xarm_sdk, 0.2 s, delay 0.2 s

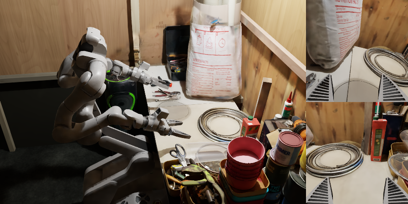R 293 -228 155, 90 14 -42, 15 -99 0, 108. L 263 226 164, 91 -10 -40, 1 -97 26, 95. Base. Camera -46 -1511 1237, 11 82 -56, 99 -13 0
right.set_servo_cartesian([292.9, -227.6, 154.7, 179.4, -65.4, 9.5])
right.set_gripper_position(766)
left.set_servo_cartesian([263.0, 225.8, 164.3, 147.6, -61.4, 29.8])
left.set_gripper_position(675)
base.move(0.0, 0.0, 0.0)

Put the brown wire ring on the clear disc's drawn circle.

right.set_servo_cartesian([347.8, -212.6, 141.7, 179.0, -64.1, 13.9])
right.set_gripper_position(668)
left.set_servo_cartesian([293.5, 209.2, 155.7, 152.4, -61.9, 21.5])
left.set_gripper_position(614)
